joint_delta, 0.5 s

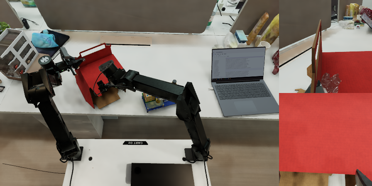R joints 58 120 103 -29 18 15, 347 147 152, 59 39 -71, 57 -82 3, 89. L joints 22 120 66 55 80 3, 481 316 167, 53 -85 -1, -85 -53 -4, 3. Camera -177 4 869, 53 -1 -85, 0 -100 2

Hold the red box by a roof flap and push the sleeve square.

R577408317606568518501 L500500501498491502497
